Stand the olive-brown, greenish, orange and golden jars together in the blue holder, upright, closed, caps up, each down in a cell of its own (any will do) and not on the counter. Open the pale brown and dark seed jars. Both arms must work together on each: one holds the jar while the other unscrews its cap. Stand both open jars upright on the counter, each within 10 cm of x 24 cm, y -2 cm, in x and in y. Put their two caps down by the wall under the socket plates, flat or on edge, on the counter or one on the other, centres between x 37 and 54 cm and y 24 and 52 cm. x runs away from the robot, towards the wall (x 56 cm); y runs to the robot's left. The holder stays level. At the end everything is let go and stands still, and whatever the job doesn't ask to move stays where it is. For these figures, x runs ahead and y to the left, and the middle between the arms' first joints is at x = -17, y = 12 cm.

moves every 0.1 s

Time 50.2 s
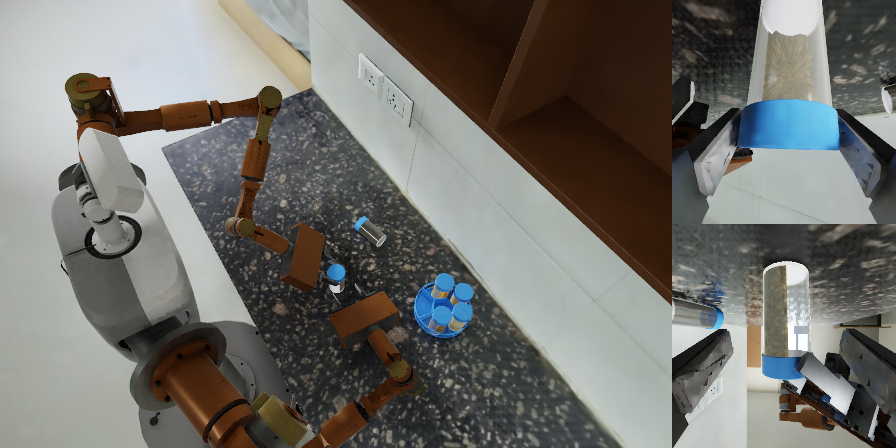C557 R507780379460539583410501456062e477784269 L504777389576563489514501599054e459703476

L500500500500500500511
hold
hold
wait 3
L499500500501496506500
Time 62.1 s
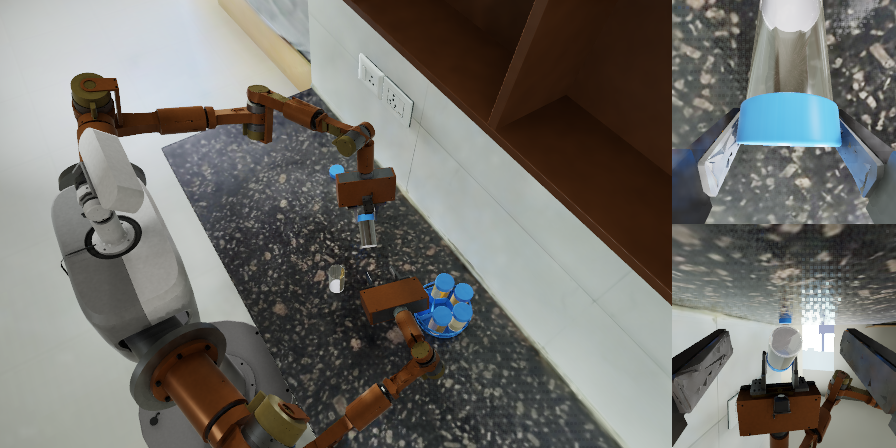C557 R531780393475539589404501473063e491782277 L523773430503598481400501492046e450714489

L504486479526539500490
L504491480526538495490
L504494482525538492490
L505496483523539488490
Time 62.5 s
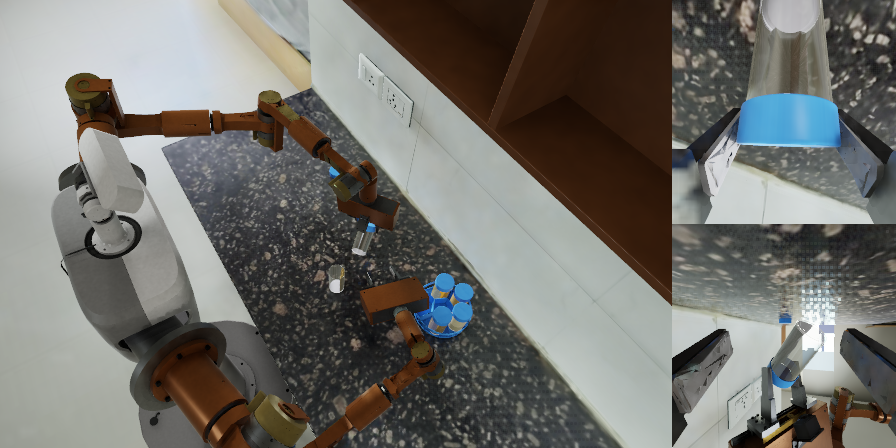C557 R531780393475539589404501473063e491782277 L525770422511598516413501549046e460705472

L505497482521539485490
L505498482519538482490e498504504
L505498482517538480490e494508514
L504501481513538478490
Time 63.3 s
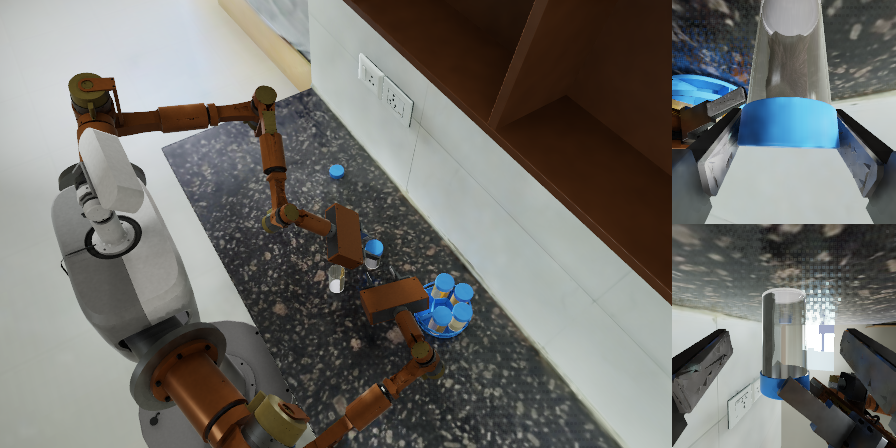C557 R531780393475539589404501473063e491782277 L530772406576565503495501600046e454711484

L499518497500504498490
L500509499
L500502500
hold
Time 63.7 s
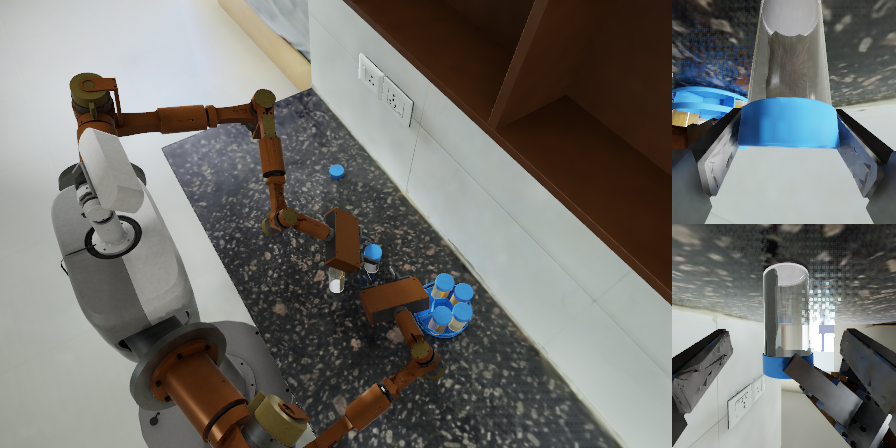C557 R531780393475539589404501473063e491782277 L530777405577564500499501600046e453714485

hold
L500500500500500500515
L500500500500500500515
L500500500500500500512
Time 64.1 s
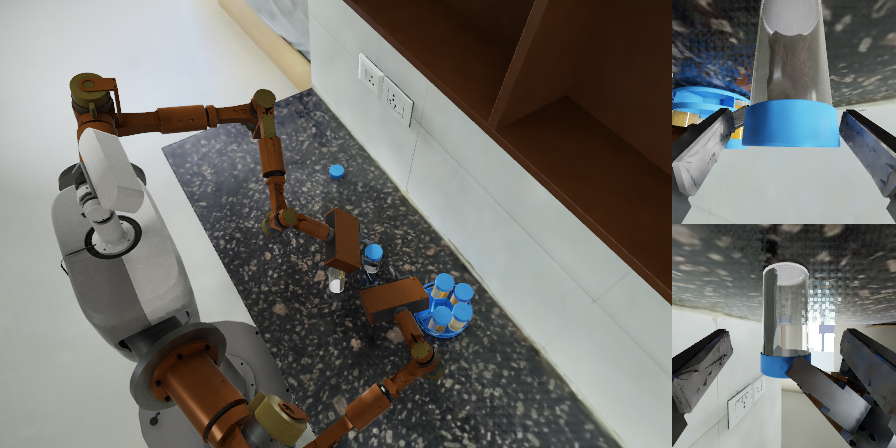C557 R531780393475539589404501473063e491782277 L530777405577564500499501600060e453713484

hold
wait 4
L500500500500496506500
L500501501500493512500
L499500499498489520500
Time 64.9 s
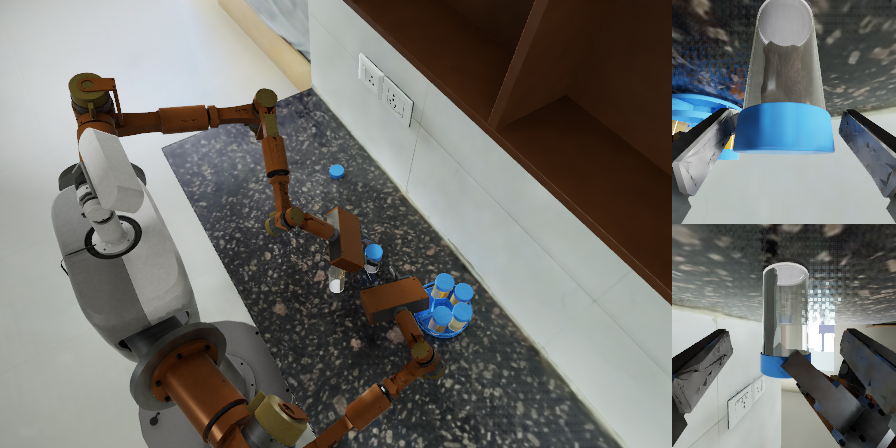C557 R531780393475539589404501473063e491782277 L529778406567574506490500600060e455710481

L499500499496484527500
R497504509 L499497497494482529500
R494507518 L498498497492481530500
R491510524 L498498497490482528500
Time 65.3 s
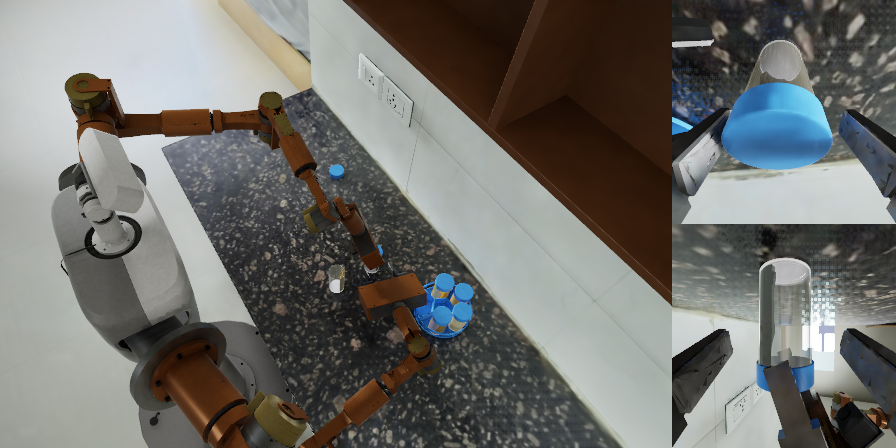C557 R530781397475539589404501473063e490782279 L529778407532594512467499594060e461703469

R491512527 L498498496488483526500
R492510524 L499499497490487519500
R494507519 L499500497493491513500
R497504510 L499500498496496506500
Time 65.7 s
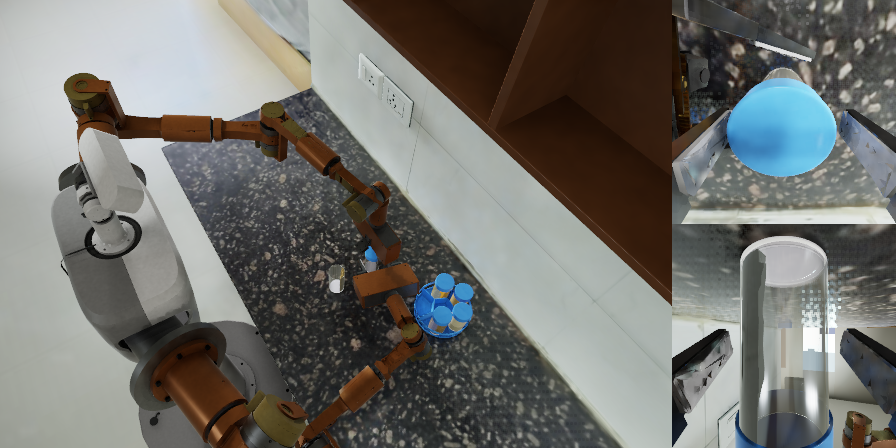C557 R527786407475539589404501472063e489782285 L528778406501600501449499586060e463702459

R499501503
hold
hold
hold
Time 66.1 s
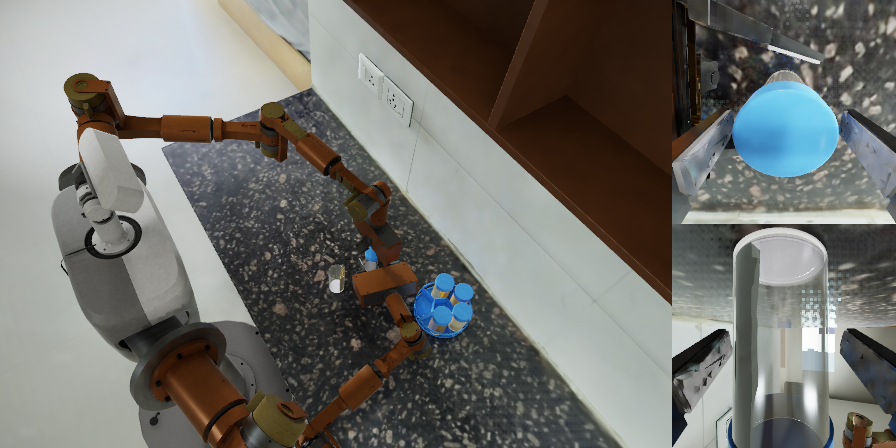C557 R526786407475539589404501472063e489782286 L528778406501600501449500586060e463702458

R501500500500499500460 L500499500500500501460
R502500500500499500460 L501498500500500501460
R502500501500500500463 L501499500500500500460
R500500500500500500464 L500500500500500500460
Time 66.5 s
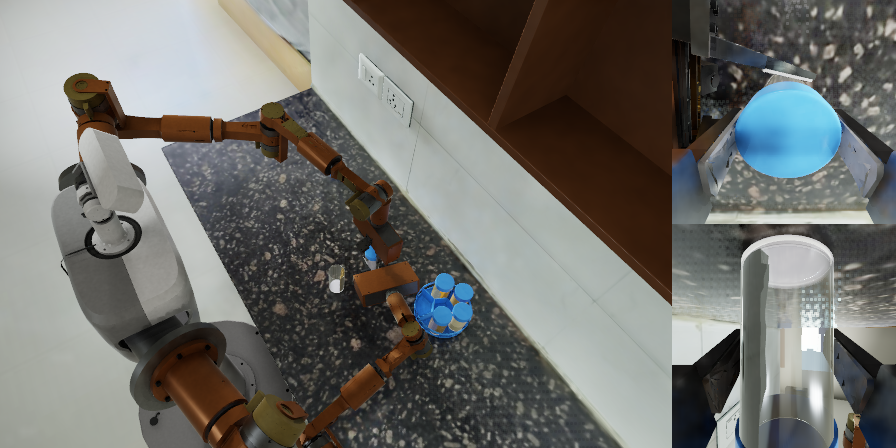C557 R527786408474539589404501472042e489781286 L528778406500600500448500585046e463702458

R499500500500500500464 L500500500500500500460
R500500500500500500464
L500500500500488500490
L500500500500477500490
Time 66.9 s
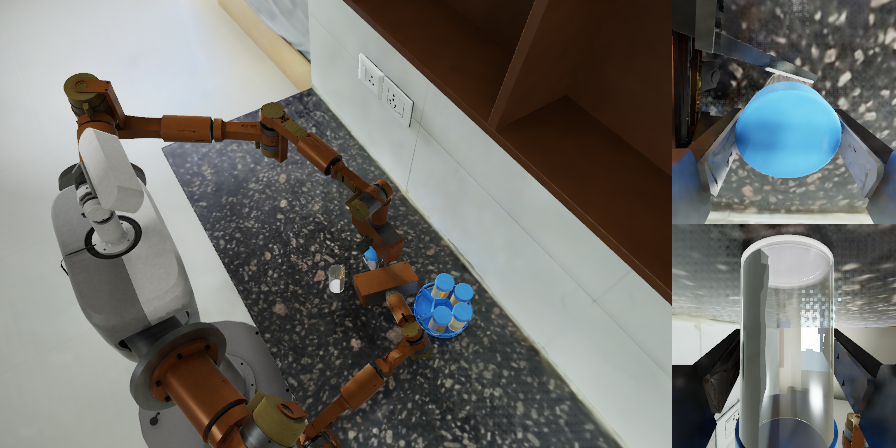C557 R527786408474539588404501471042e490781286 L528778406499600500439500579046e463702458

L500499500500464500490
L500500500500455500490
Re505500494 L500500499500454500490
Re505500494 L500499499500454500490
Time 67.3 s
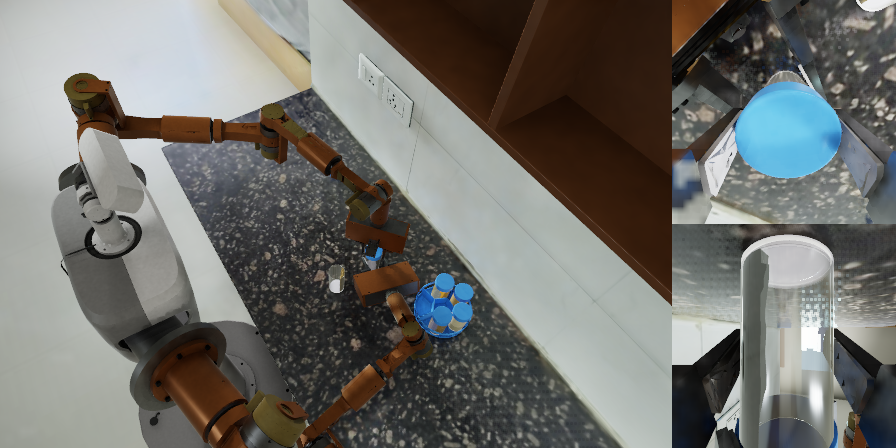C557 R527785408474538589404501472042e490781285 L528777406500600500403500524046e463703458

L500499500501454500490
L499498500501454500490
L499497500500454500490
L500498500500454500490
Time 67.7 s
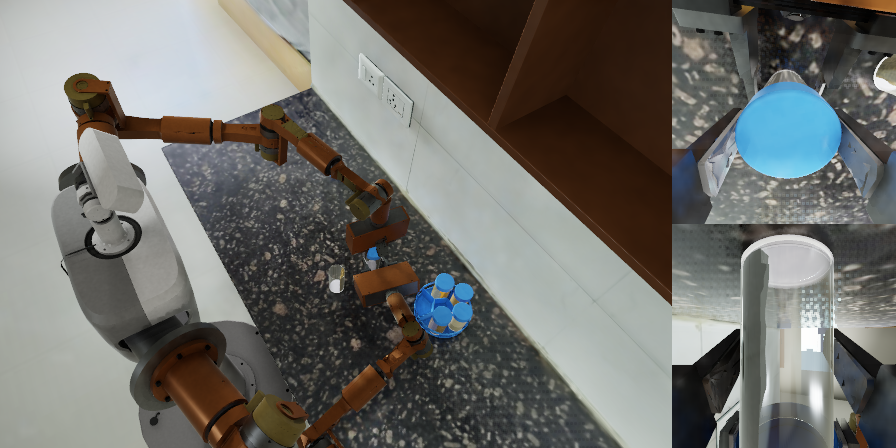C557 R527786407474539589404501472042e491781285 L528776405499600501411500454046e463703457

L500496500500455500490
L500493500500455500490
L500486500500464500490
L500481500500474500490
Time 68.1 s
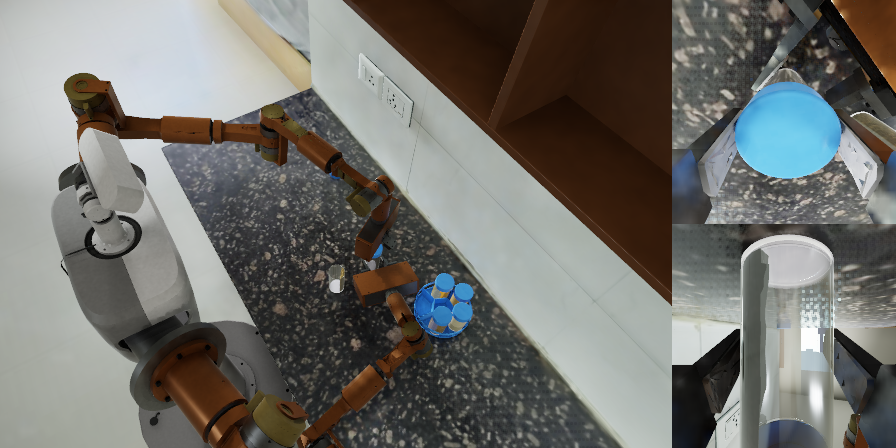C557 R527786408474539588404501471042e491781285 L528772405499600500453500412046e463702457

L500487500500487500490
Re503500496 L500496500
Re503500496
hold
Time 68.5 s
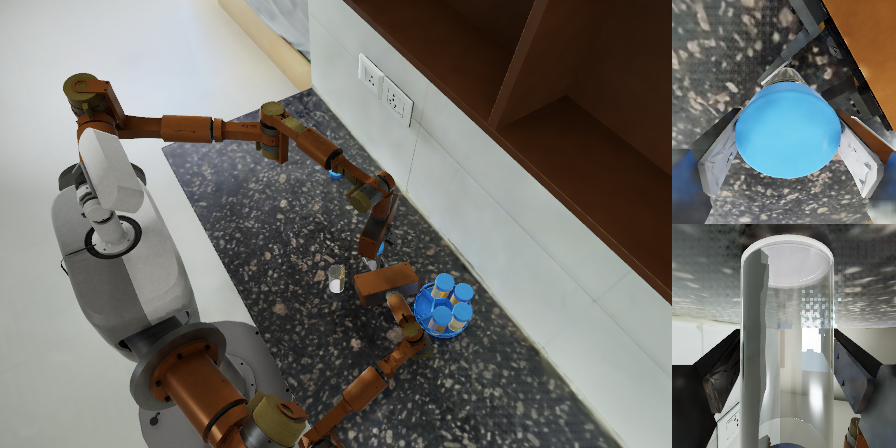C557 R527786407474539588404501472042e492781284 L528769405500600501460501409046e463701457

hold
hold
R500500500500500500521 L498494508500501499490
R500500500500500500521 L496487517
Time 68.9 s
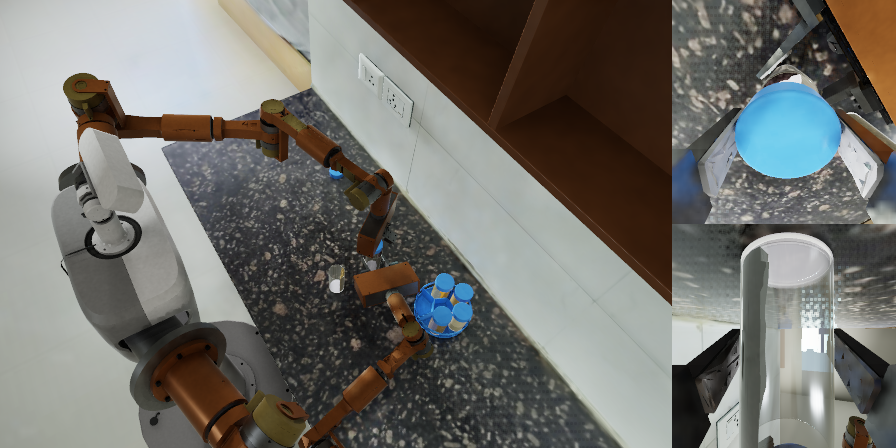C557 R527786407474539588404501472047e492781284 L528768406500600500458500409046e463700459

R500500500500500500516 L493486536
L491487548
L490497558
L488506561
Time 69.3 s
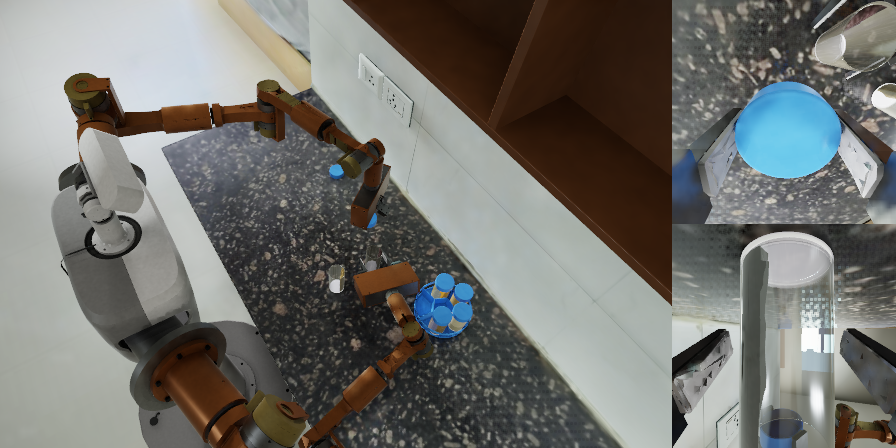C557 R527786407474539588404501472063e492781283 L523764427500600500458500409046e458701479

R502494492 L487511563
R504489484500501500500 L487512562
R507481477 L487514561e474522540
R508477471 L487516560e472523536
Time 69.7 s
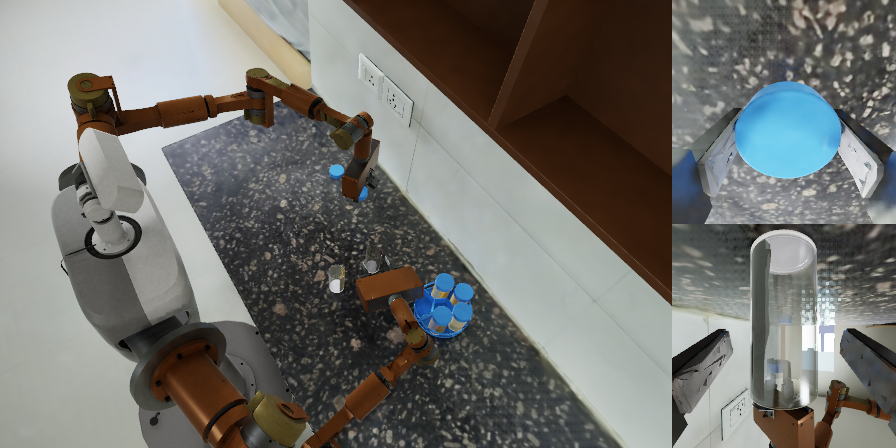C557 R529781402475539589404501472063e493782280 L519768450500600500458501409046e450706496

R506478477 L487527555
R503482485 L489534552
R501490493 L490541541
R501498498 L492545532
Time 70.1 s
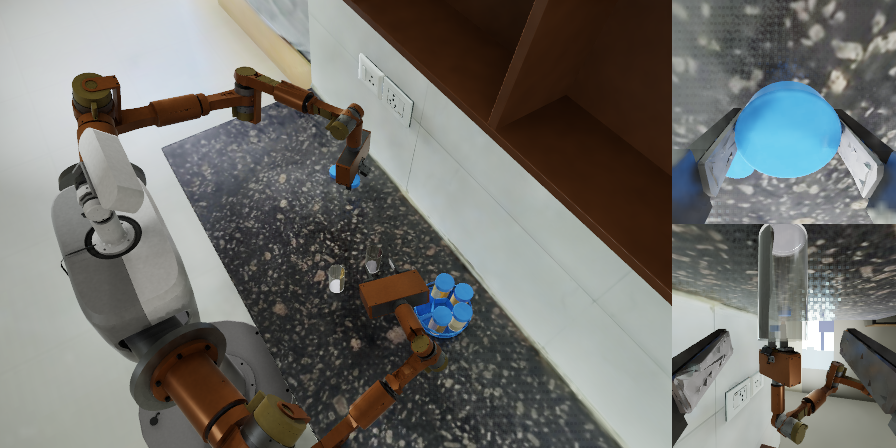C557 R530773395475539589404501472063e495781277 L515784473501600500459501409046e439715508

L495537519e487524502
L497528510e492520497
L498520502
L499515500
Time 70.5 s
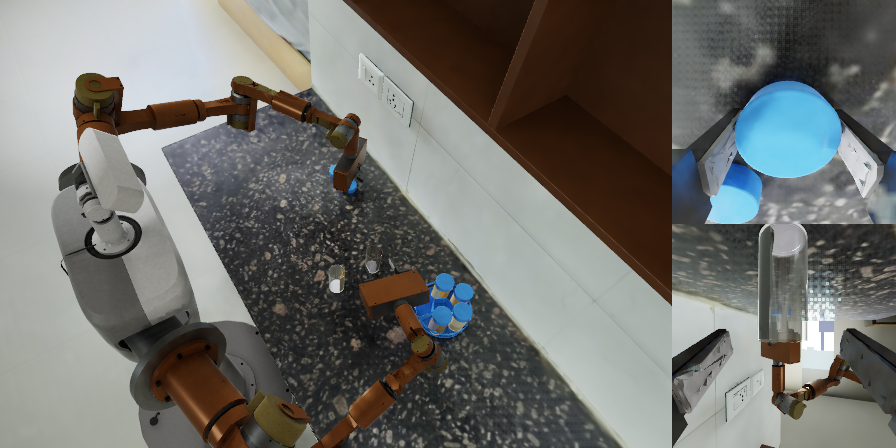C557 R530773395475539589404501472063e495781277 L513795476500600500459500409046e435722508

L500507500
hold
hold
hold
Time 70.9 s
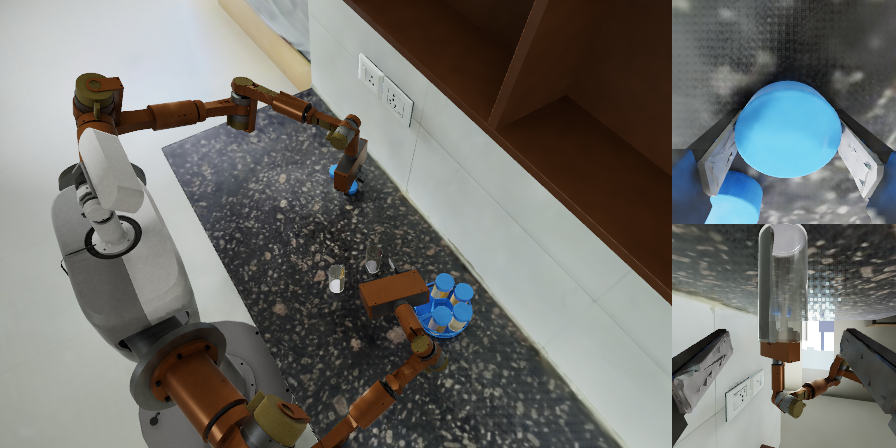C557 R530773395475539589404501472063e495781277 L514796476500600500459500409046e435722507

L500500500500500500517
L500501500500500500517
L500501500500500500513
hold
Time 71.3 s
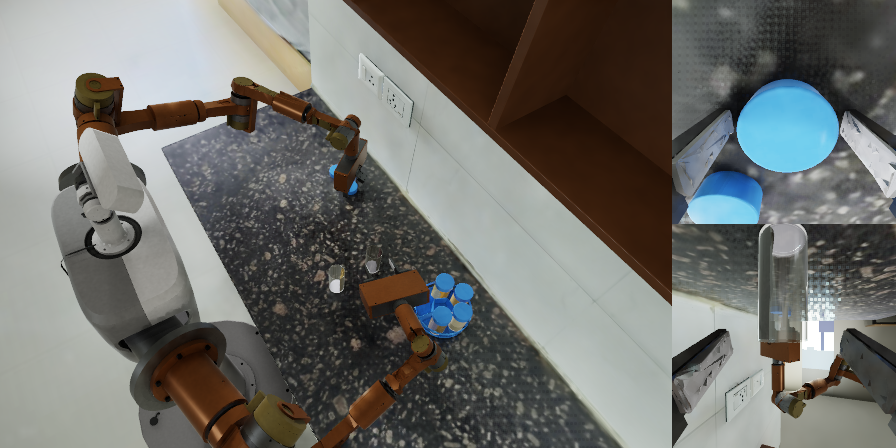C557 R530773395475539589404501472063e495781277 L514796476500600500459500409062e435722507

hold
hold
L499489499
L498478499
L497466498
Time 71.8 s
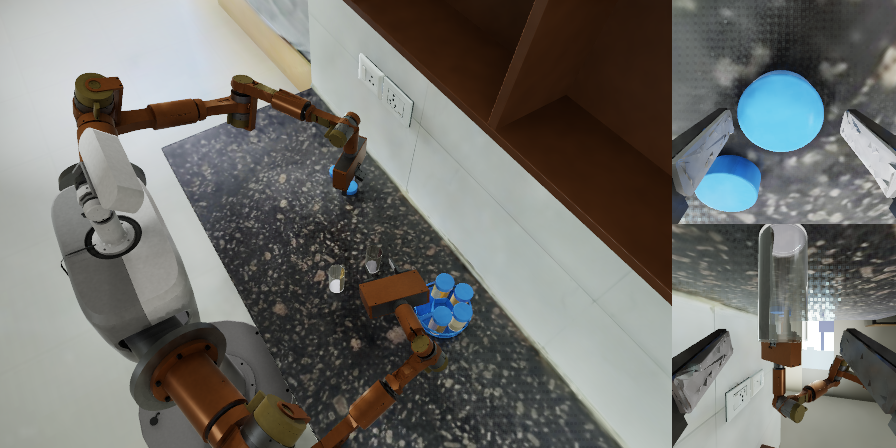C557 R530773395475539589404501472063e495781277 L512793476499600500459500409062e435721508

L497457498
L499463499
L499473499e502494501
L499486499e501500499
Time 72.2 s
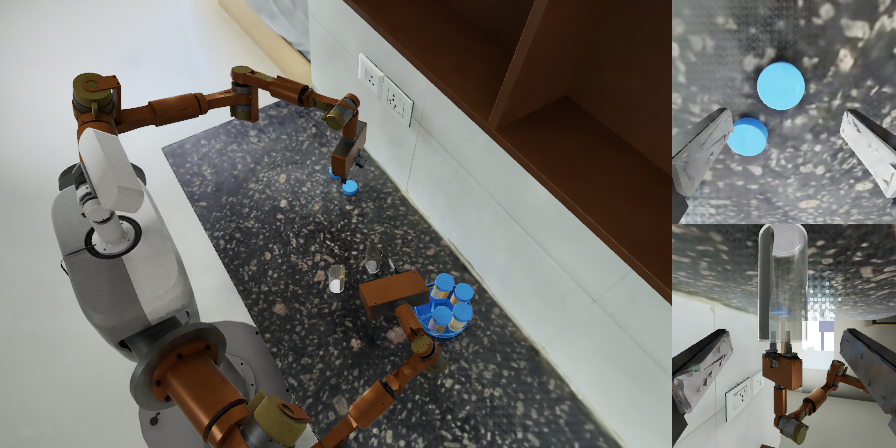C557 R530773395475539589404501472063e495781277 L512776476500600500459500409062e436715510

L500497500
hold
hold
hold
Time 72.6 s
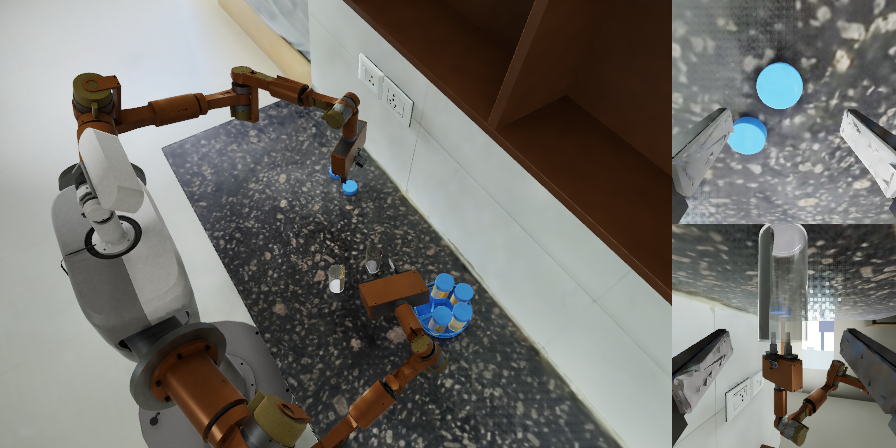C557 R530773395475539589404501472063e495781277 L512776475500600500459500409062e436715510

hold
hold
hold
hold
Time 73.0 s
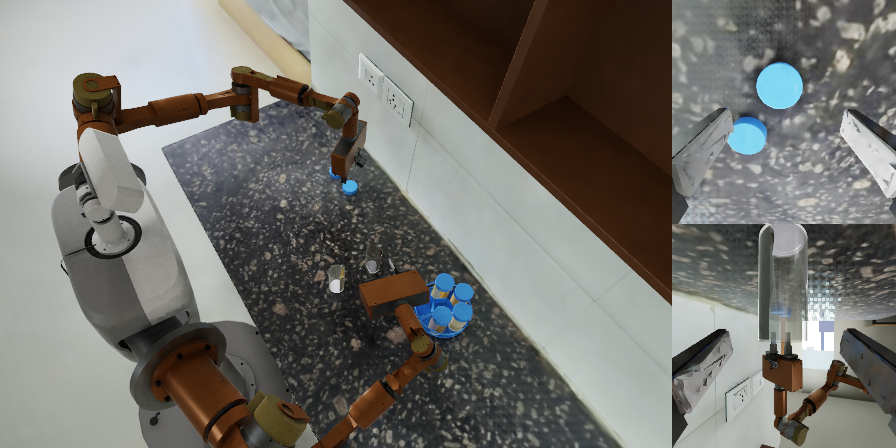C557 R530773395475539589404501472063e495781277 L512776475500600500459500409062e436715510

hold
hold
hold
hold
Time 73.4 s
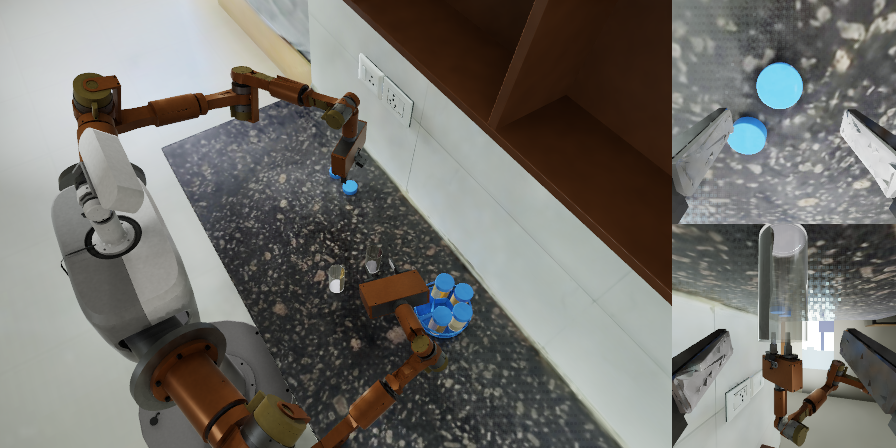C557 R530773395475539589404501472063e495781277 L512776475500600500459500409062e436715510

done
